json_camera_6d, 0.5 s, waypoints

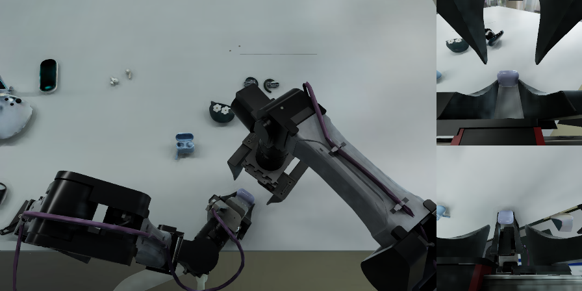R 79 89 660, 0 45 89, 78 56 -28, 86. L 58 129 702, 61 -67 42, 79 55 -27, 45. Camera 706, -1 -45 -89
{"right": {"position": [0.079, 0.089, 0.660], "rotation": [0.629, -0.692, 0.353, 0.777, 0.562, -0.283], "gripper": 0.086}, "left": {"position": [0.058, 0.129, 0.702], "rotation": [0.051, -0.496, -0.867, 0.791, 0.550, -0.268], "gripper": 0.045}}

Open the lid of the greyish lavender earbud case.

{"right": {"position": [0.072, 0.102, 0.670], "rotation": [0.628, -0.691, 0.359, 0.779, 0.554, -0.294], "gripper": 0.087}, "left": {"position": [0.056, 0.130, 0.705], "rotation": [0.071, -0.489, -0.869, 0.787, 0.562, -0.253], "gripper": 0.029}}
